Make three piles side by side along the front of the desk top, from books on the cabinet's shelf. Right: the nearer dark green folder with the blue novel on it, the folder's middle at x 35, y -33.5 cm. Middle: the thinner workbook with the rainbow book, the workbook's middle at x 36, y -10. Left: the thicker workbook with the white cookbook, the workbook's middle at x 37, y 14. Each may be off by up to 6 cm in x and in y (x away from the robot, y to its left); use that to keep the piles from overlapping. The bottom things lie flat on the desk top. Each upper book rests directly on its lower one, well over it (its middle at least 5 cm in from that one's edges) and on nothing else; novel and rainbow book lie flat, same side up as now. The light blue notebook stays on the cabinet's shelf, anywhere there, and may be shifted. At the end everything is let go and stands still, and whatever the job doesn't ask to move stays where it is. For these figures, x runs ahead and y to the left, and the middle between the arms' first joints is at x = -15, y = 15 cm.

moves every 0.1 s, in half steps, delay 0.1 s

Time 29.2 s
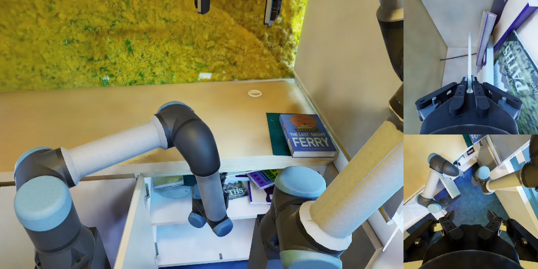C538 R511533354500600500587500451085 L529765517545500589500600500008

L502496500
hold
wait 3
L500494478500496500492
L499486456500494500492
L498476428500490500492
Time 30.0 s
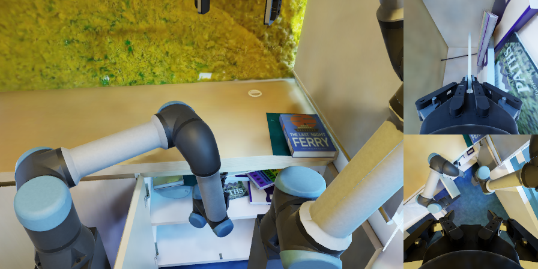C538 R511533354500600500587500451085 L530764515544500590500600500008

L497472416500488500492
L498466398500488500492
L495464390500488500492
L495458382500488500492
L495458382500488500492
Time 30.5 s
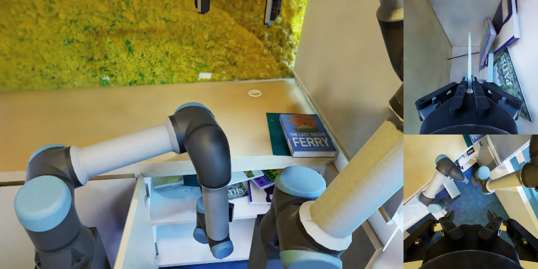C538 R511533354500600500587500451085 L529757494536499593500600500008

L493456380498492500492
L493456382498494500492
L493454382
L493452382
L493450382
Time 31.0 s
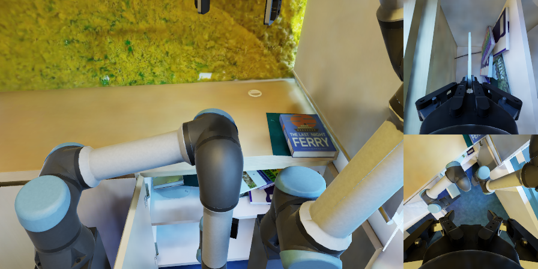C538 R511533354500600500587500451085 L528747466530500595500600500008

L493448384500502500492
L495444386500506500492
L495442388500508502492
L500436392500508502492
L500432394500510500492
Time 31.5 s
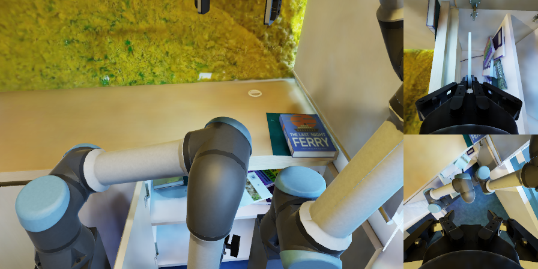C538 R511533354500600500587500451085 L527734440534500594500600500008

L501418404500510500492
L501410412500510500492
L503396432500508500492
L502388446500508500492
L502380472498506500492
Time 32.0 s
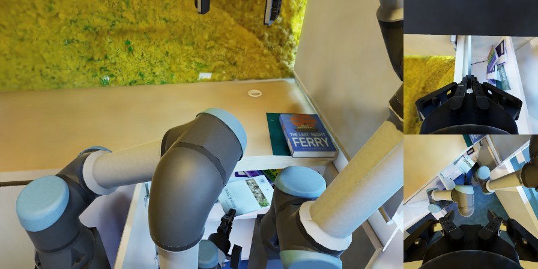C538 R511533354500600500587500451085 L528714420541500591500600500008

L503376488500506500492
L508384525
L510392549500504500492
L509422590
L508446608500504502492
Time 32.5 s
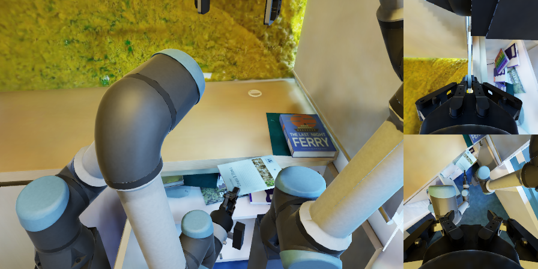C538 R511533354500600500587500451085 L529687423544500590501600500008

L510476624
L509486622500504502492
L507498612500504500492
L506500602500506500492
L504502580500506500492
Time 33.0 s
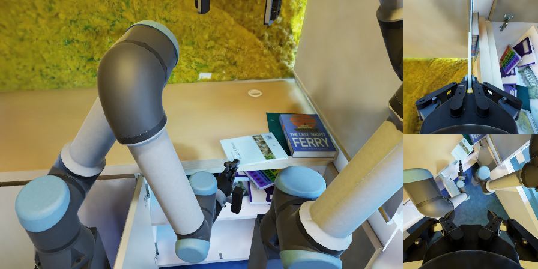C538 R511533354500600500587500451085 L531682449547500588500600500008

L503504568500506500492
L501514544
L500522530
L501530514
L501534508
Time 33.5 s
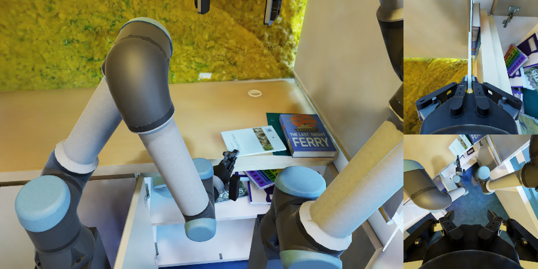C538 R511533354500600500587500451085 L532683460550500587501600500008

L500536504
L500538504
L500526504
L500516502
L498506502500500502535
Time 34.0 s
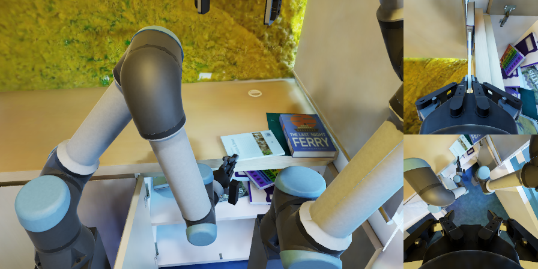C538 R511533354500600500587500451085 L532689461550500587501600500008

L498506502500500502535
L498506502500500502535
L500506500500500502524
L500504500500500500511
hold
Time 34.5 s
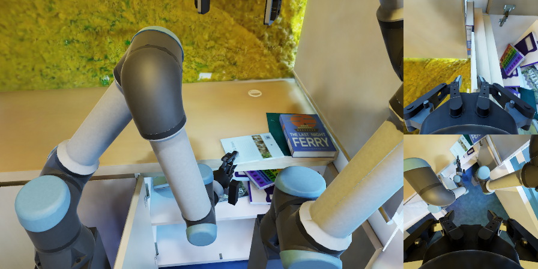C538 R511533354500600500587500451085 L532689461550500587500600500043

hold
hold
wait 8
L488500481
L479500464
L470500444500498502500
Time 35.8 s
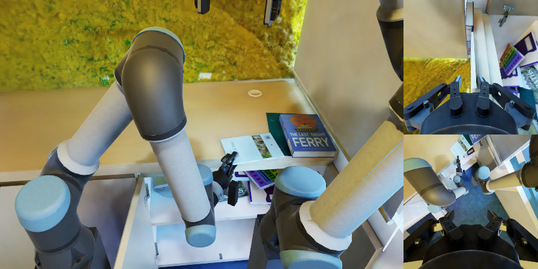C538 R511533354500600500587500451085 L531690460550500587500600500043

L471498438
L496520452500502504515
L522540470500508506515
L547574490501512508515
L554592496501514508500
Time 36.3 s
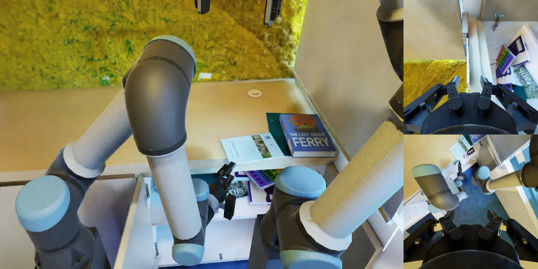C538 R511533354500600500587500451085 L530695450552501586497600500057

L552608520499512508500
L547610536498510506500
L538608555496506504500
L535608561496506502500
L530602572496506502500
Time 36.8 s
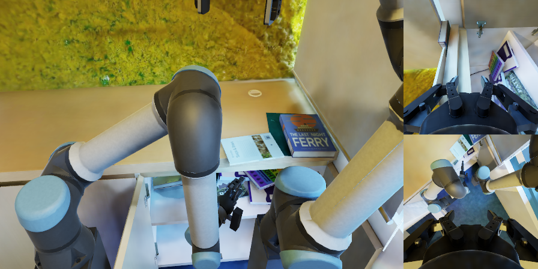C538 R511533354500600500587500451085 L540719456558505581492600499058

L528600578498506502500
L525596584498506500500
L525594588496506498500
L523590592496506498500
L523586594496504498500
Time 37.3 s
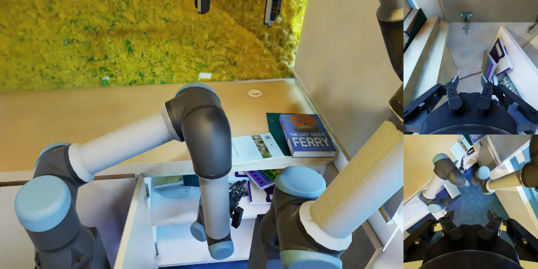C538 R511533354500600500587500451085 L546742475562508578491600497058

L523584594496504500500
L526582596496504500500
L528582598494504500500
L528580598492504501500
L527574594490504503500
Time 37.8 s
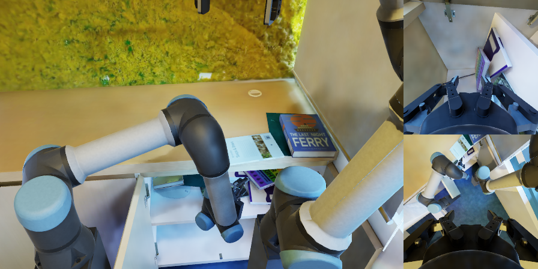C538 R511533354500600500587500451085 L552761497565511576491599494058

L527566590490504505500
L522550573492504505500
L515540559492504503500
L508520531
L503508514
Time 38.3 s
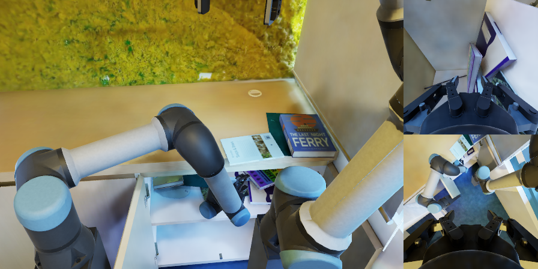C538 R511533354500600500587500451085 L557773514567517573488598487058

hold
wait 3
L508504505496500504500
L515512511493502509500
L521516516489502511500
L521516516489502511500
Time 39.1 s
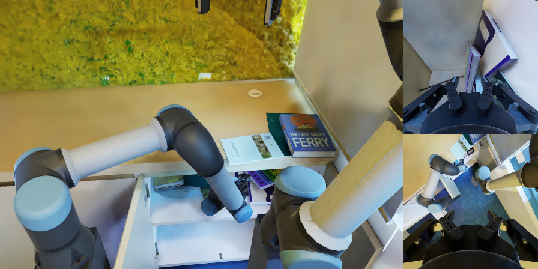C538 R511533354500600500587500451085 L558775516566522571485598484058

L521514518489502511500
L522512520491502511500
L518510519492502507500
L518506521
L516504521
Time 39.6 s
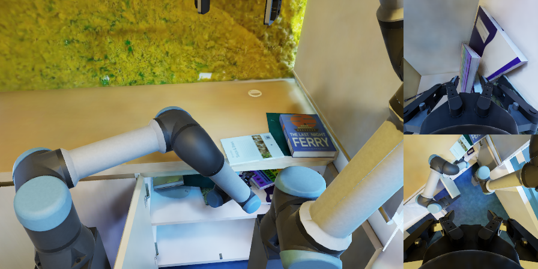C538 R511533354500600500587500451085 L563778520565532568477595477058

L520504525
L516504519
L518504521
L518504521
L518504521
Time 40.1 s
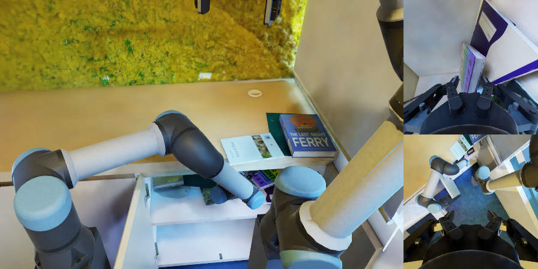C538 R511533354500600500587500451085 L568778524566532568477595477058

L509504511
L500502506
L496490500504500498500
L496478498508500493500
L496478498510500493460
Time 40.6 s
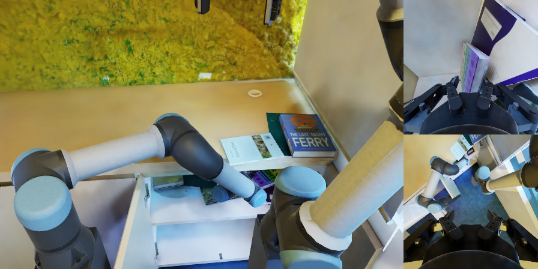C538 R511533354500600500587500451085 L569777526566531569478595478058

L498484498508500493460
L500490498506500496460
L500490496506500494460
L502486496508500493472
L502486496508500493473
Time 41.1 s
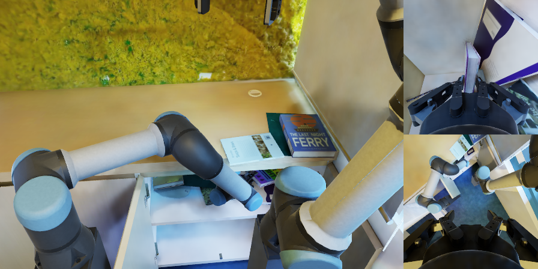C538 R511533354500600500587500451085 L567776525567525570482597482027

L502486496508500493473
L502486498506500494490
L502488500504500496490
L504490500
L504488500504500496490
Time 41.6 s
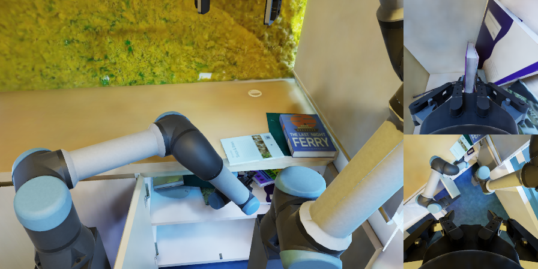C538 R511533354500600500587500451085 L567776524568520571486598486025

L504484500508502493490
L502480498511502489490
L500482496511502489490
L496482496511502487490
L496480496511502489490
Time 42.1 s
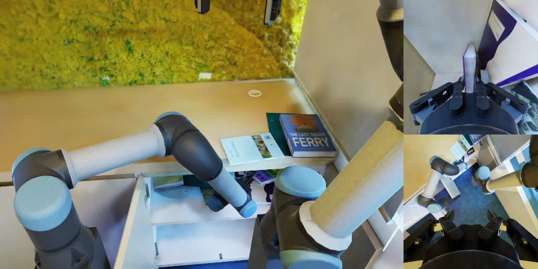C538 R511533354500600500587500451085 L566773523570512571492599492025

L496478494513502487490
L496476494513502489490
L496474494513502487490
L496474494513502489490
L498480498509502491490
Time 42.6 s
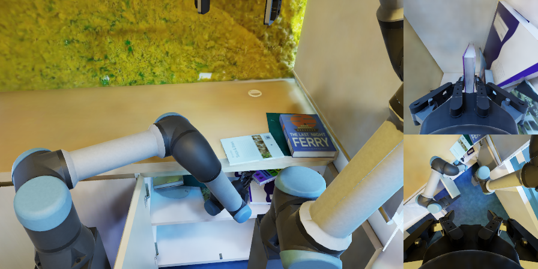C538 R511533354500600500587500451085 L565770521571500570500600500025

L500486500506502496490
L502492502
L502492504
L504490504
L504490504
L504490504
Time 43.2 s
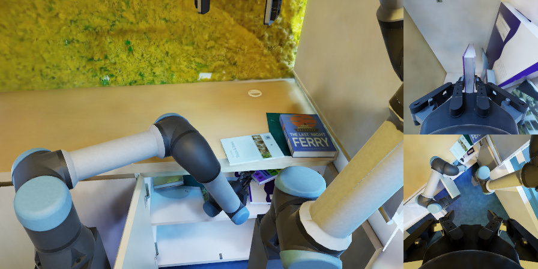C538 R511533354500600500587500451085 L564769521572496569502600503025

L504492504
L504494502
L502494502
L502494502
L502496500
L502496500
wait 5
L488500479500494500490
L475502460500488500490
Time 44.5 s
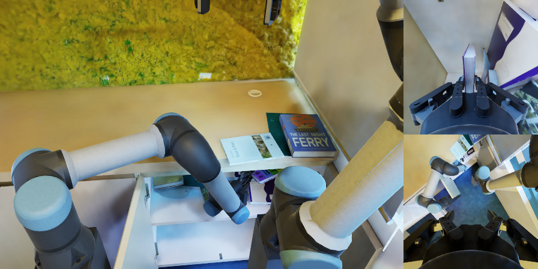C538 R511533354500600500587500451085 L564768521572495570503600504024

L459502435502482498490
L452500426502480498490
L443498408500478498490
L438496399500476500490
L435490391498474500490
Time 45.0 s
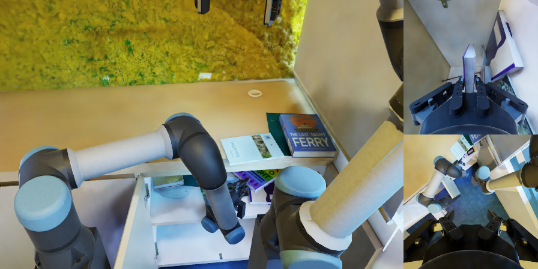C538 R511533354500600500587500451085 L554768505560494579503600505024

L437486389498472502490
L441480388494472502490
L441478386494472502490
L443474386492472503490
L443472386494474502490
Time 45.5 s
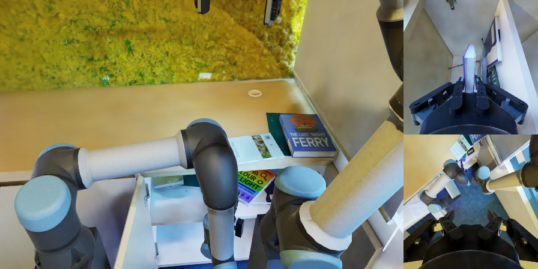C538 R511533354500600500587500451085 L540763480542498591501600502024

L445466388494476502490
L443462390496478502490
L443456392498480502490
L441454392502480502490
L444450394504480502490
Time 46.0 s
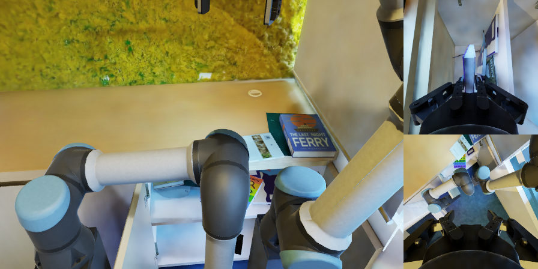C538 R511533354500600500587500451085 L528754454524501597500600499024

L444448394504480502490
L446444396506480502490
L446442396506480502490
L446438400502478502490
L446436400500476502490
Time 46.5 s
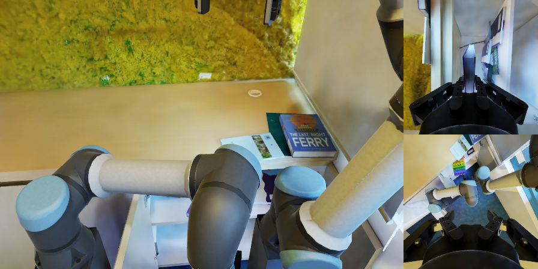C538 R511533354500600500587500451085 L518742430508498600501600502024

L444432404500474502490
L445430406500474502490
L439422414500474504490
L435418419500474504490
L431408433504476506490
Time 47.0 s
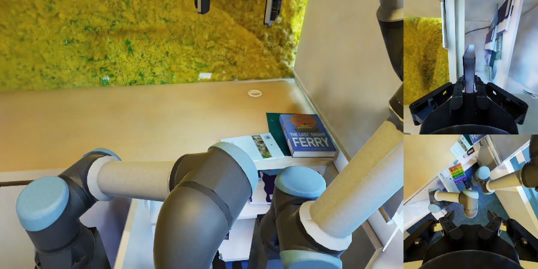C538 R511533354500600500587500451085 L506726408488500599502600500024

L429402441508478505490
L423394462513480507490
L420392474513480507490
L412394501515482509490
L411398515515484509490
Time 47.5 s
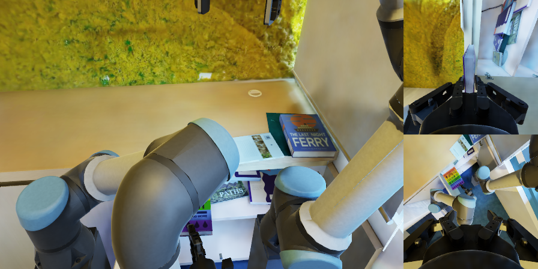C538 R511533354500600500587500451085 L491704396471495596500600505024

L405412544513486507490
L404422560510488505490
L402444580506488504490
L403456588502490504490
L401470594498490504490
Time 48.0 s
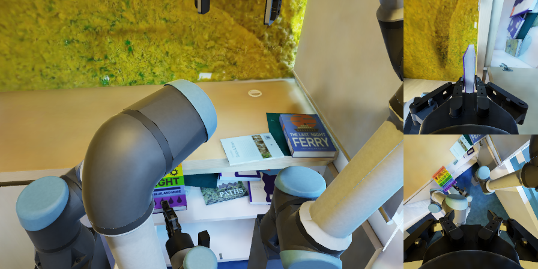C538 R511533354500600500587500451085 L471688407461489592498599510024

L401474594498490504490
L399482594500490504490
L399482594500492504490
L397484592498494504490
L395482588498494502490
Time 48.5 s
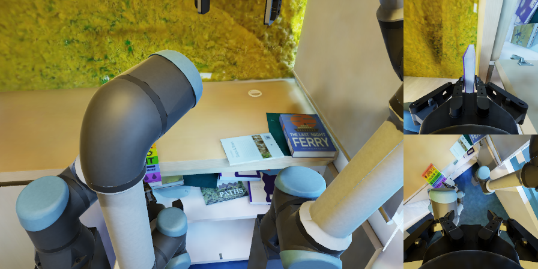C538 R511533354500600500587500451085 L449684427455493589498600507024

L394482582
L398482578500496504490
L409482565
L418484557498498504490
L433484541
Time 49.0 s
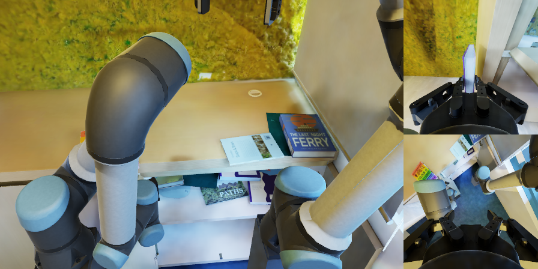C538 R511533354500600500587500451085 L429682444452495588499600505024

L443486535
L466500521500500504490
L479512516
L489522509498500504490
L489520507
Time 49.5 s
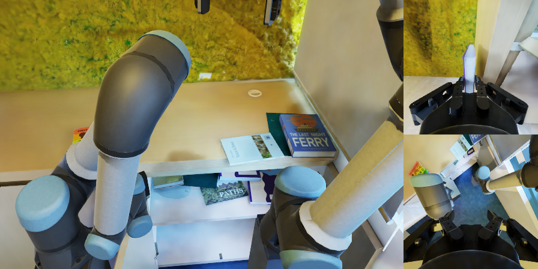C538 R511533354500600500587500451085 L421683450452498588501600503024

L490520505496500504490
L490518505
L490508503
L490498503500500506490
L492494503500500506534
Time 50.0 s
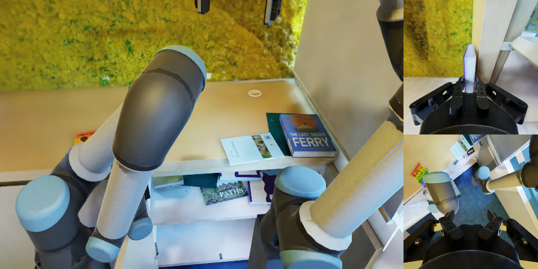C538 R511533354500600500587500451085 L421688450452500588501600501024

L492494503500500506534
L490494503502500506534
L492494503502500504525
L494496502502500504513
hold
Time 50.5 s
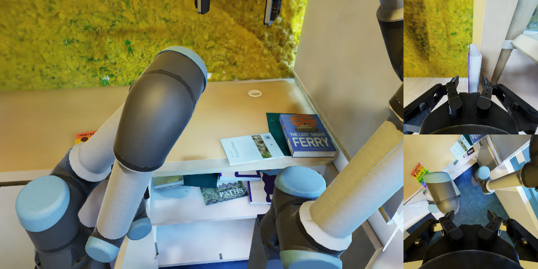C538 R511533354500600500587500451085 L420688451452499588500600501057

hold
hold
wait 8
L508500479498498498500
L519502460498496498500
L530502446
